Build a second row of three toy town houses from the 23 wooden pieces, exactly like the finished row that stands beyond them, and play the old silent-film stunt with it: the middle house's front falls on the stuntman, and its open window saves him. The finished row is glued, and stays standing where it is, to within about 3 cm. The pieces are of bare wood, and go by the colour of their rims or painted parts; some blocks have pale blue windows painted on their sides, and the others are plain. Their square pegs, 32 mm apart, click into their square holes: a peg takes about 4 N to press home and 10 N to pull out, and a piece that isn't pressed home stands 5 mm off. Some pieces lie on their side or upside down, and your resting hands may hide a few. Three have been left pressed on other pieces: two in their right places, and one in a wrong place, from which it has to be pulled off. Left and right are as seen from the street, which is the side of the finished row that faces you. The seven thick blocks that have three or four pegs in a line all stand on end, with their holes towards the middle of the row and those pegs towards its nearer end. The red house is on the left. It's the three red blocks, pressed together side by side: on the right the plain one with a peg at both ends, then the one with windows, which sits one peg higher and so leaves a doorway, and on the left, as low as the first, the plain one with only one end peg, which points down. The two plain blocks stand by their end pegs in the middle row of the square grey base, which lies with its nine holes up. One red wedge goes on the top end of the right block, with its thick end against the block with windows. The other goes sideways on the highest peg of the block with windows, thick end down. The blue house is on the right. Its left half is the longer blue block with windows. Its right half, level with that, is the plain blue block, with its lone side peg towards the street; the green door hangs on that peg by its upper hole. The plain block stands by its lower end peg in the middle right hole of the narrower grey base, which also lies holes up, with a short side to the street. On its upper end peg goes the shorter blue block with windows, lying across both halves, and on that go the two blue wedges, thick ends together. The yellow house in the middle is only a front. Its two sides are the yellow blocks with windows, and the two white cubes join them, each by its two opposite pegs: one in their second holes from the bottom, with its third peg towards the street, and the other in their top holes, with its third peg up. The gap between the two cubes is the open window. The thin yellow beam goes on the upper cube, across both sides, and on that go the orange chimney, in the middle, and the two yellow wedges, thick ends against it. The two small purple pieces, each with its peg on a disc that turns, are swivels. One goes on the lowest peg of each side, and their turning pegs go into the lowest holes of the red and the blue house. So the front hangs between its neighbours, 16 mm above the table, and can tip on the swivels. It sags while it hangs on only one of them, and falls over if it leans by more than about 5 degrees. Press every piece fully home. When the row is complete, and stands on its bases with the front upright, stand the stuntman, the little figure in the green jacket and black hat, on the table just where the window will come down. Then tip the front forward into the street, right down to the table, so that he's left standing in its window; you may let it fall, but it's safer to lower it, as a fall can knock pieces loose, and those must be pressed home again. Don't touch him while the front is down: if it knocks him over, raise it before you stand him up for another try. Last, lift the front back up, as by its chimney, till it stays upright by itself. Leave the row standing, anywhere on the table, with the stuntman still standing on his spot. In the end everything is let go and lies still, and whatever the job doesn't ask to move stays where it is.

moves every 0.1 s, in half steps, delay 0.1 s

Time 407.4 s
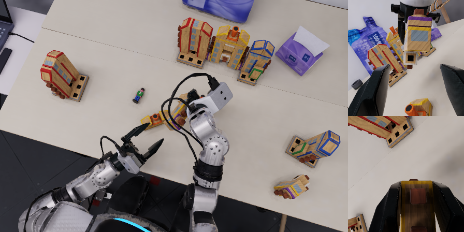C573 R513677321498573568560555442031e514665250 L486675293578487562559550437055e412676237

L510502497506500499500
L513502500509500500500
L513500500511500499500
L508504498506500499500
